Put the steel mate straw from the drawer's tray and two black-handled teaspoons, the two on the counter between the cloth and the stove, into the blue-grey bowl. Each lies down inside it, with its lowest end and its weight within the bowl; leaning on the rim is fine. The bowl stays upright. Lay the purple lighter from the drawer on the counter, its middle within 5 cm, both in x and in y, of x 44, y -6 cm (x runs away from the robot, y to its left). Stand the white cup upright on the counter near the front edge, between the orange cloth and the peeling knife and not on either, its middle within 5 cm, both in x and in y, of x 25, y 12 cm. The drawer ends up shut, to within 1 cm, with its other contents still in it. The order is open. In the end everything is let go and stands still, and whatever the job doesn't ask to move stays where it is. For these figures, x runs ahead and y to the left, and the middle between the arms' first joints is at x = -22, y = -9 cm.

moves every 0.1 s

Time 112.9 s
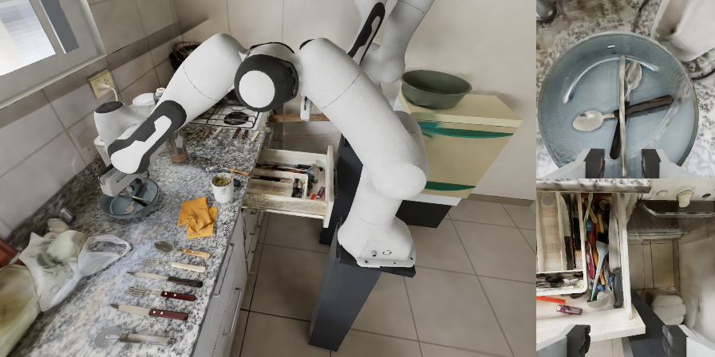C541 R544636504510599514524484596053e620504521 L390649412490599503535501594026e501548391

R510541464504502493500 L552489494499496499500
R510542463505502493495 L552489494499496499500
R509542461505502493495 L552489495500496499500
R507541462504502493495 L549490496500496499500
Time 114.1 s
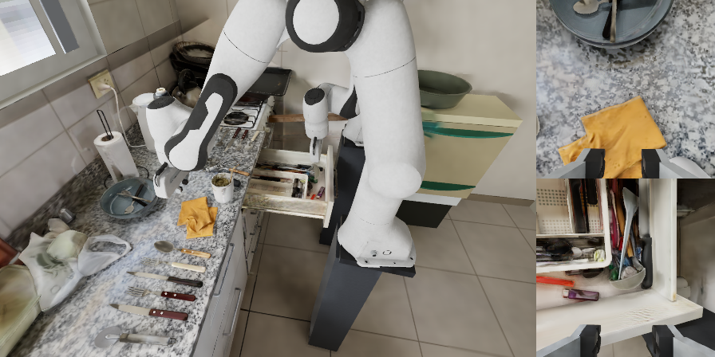C541 R555664478521595523524472593038e577511499 L433644404496600502526499596026e524519386

R509557475504501496500 L544488498499497501500
R509560482503501496500 L544488497499497501500
R508562487503501497500 L544487497499497501500
R507561490503500498500 L542487497
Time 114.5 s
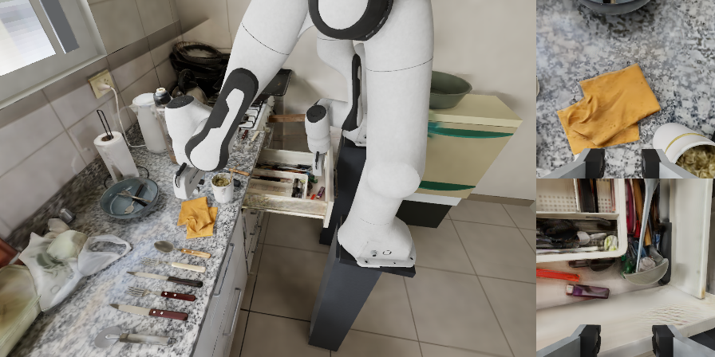C541 R558676472523594524524471593038e565520489 L447642402498600502523498597026e532513384

R507563494503500498500 L543487497498498501500
R508565495503500499500 L543486496498498501500
R507564496 L541486497498498501500
R504551498 L541486497
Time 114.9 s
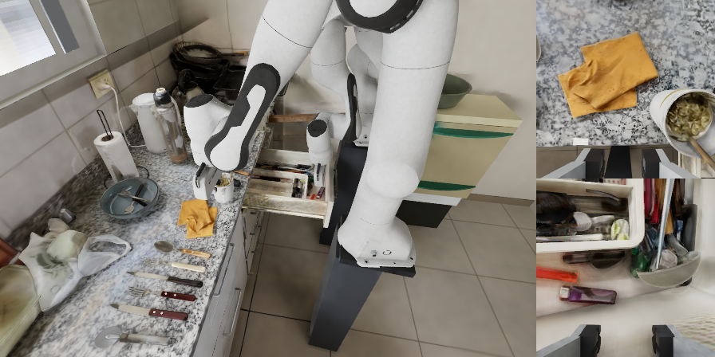C541 R561689471524594524524470592038e558532480 L460640400501600502520498598026e541509380

R502537499 L542486496498499502500
R499525500 L540486497498500503500
R497516500 L541485496498500503500
R496513500 L540485496498500503500
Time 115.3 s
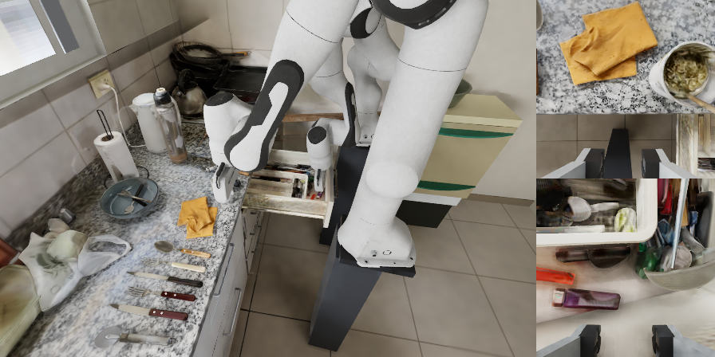C541 R562694471525594524524470592038e555537476 L474638397502600501519498598026e551505375

R497512501 L537485497498500503500
R499512501 L525487499498500504500
R500511501 L520487500498500504500
R501508500 L515488500498500504500
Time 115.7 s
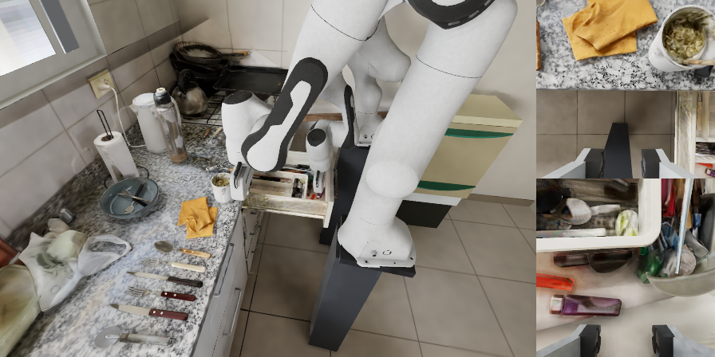C541 R561697471524593526524468592038e555539474 L485637396503600501518498598026e561503370

R501505500 L513489501498500503500
L511490501498501503500
R499498500 L508490501498501503500
R499496500 L506490501498501503500
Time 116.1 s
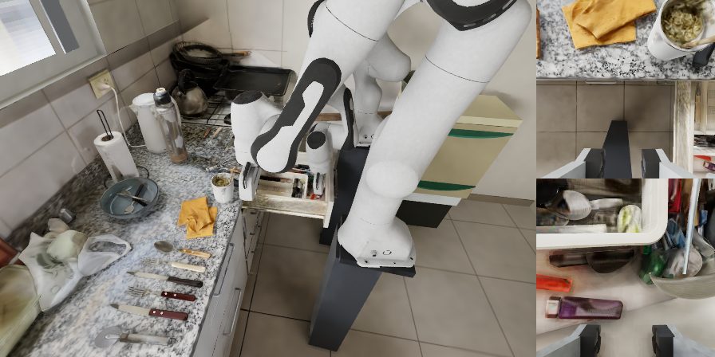C541 R562698471525593526524468592038e554541473 L490636395503600502518497598026e566503368

R499496500 L504490501497500503500
R500496500 L503490501497500503500
R500496500 L503490501497500503500
R500496500 L501490501497501503500
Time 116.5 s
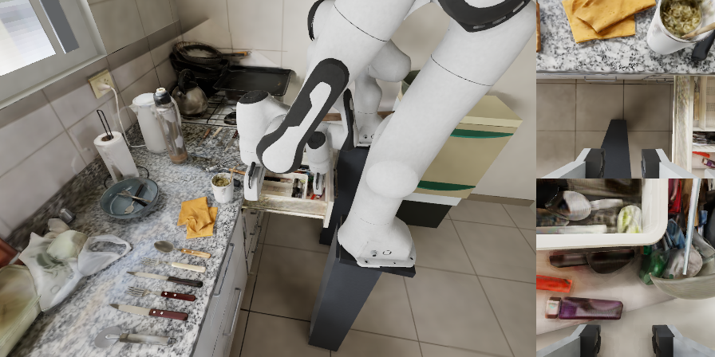C541 R561698471525593526524468592038e554541473 L493636395502600503517497598026e569503367

R500496500 L499490501497501503500
R500496500 L496491501497501503500
R500496500 L494491501497501503500
R500496500 L493492501497500502500
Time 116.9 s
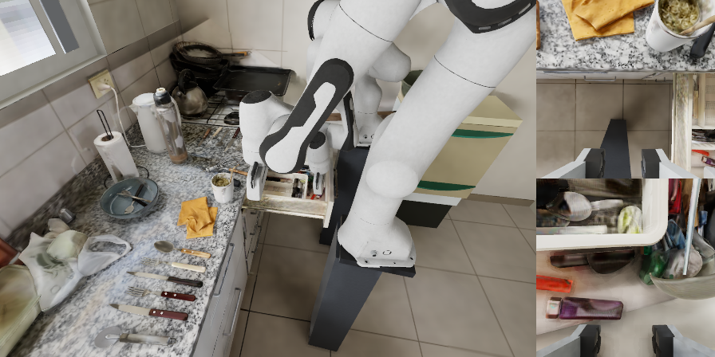C541 R561698471525593526524468592038e554541473 L494635395502600503517497598026e571503366

R500496500 L492492501497500502500
R501497501 L493492501497500502500
R502497502 L493494500
R502498502 L494496499
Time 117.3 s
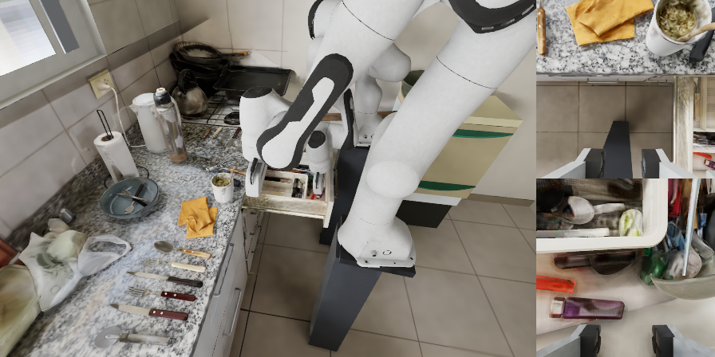C541 R561697471524593526524468592038e555540474 L493633395500600500518500598026e572503366

R502499502 L496499499
L498501499
hold
L500502500
L500502500
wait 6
R499507500499499499500
R498513500
